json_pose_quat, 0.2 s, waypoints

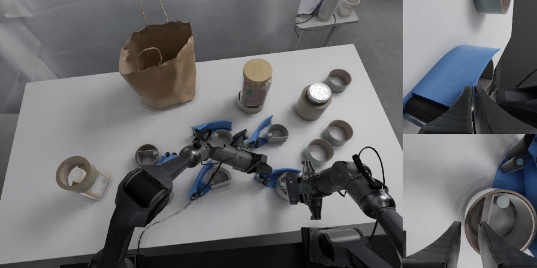R 147 -241 77, 5 26 -96, 99 -11 2, 17. L 234 -174 68, -29 -84 -47, -18 -43 88, 0. Camera 15 14 871, 42 1 -91, -11 -99 -6
{"right": {"position": [0.147, -0.241, 0.077], "rotation": [0.081, -0.737, -0.662, -0.106], "gripper": 0.017}, "left": {"position": [0.234, -0.174, 0.068], "rotation": [0.511, 0.842, -0.155, -0.078], "gripper": 0.000}}

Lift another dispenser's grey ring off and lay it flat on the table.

{"right": {"position": [0.145, -0.238, 0.053], "rotation": [0.088, -0.741, -0.658, -0.098]}, "left": {"position": [0.232, -0.170, 0.053], "rotation": [0.497, 0.850, -0.151, -0.084]}}
